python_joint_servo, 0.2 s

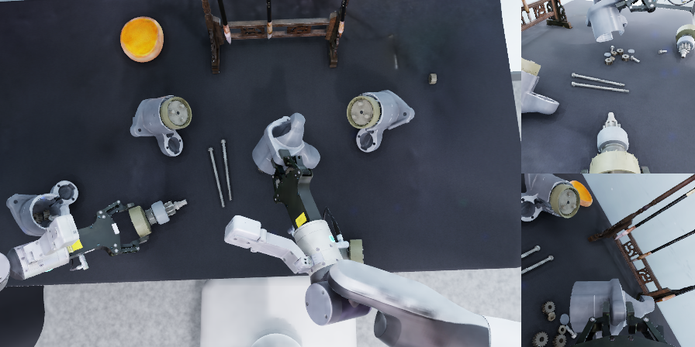R joints 32 36 -75 -116 11 49 -31, 436 9 148, 87 36 -34, 48 -46 74, 19. L joints -75 80 130 -90 -55 -26 -29, 320 300 36, 38 -71 -59, -88 -47 0, 65. Camera 294 10 868, 16 5 -99, 4 -100 -4
right.servo_j([0.559, 0.629, -1.311, -2.027, 0.195, 0.861, -0.546])
right.gripper.move(0.019)
left.servo_j([-1.313, 1.396, 2.267, -1.569, -0.954, -0.452, -0.506])
left.gripper.move(0.065)

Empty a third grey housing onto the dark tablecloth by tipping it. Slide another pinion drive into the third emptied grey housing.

right.servo_j([0.569, 0.655, -1.189, -2.062, 0.305, 0.837, -0.505])
right.gripper.move(0.000)
left.gripper.move(0.026)
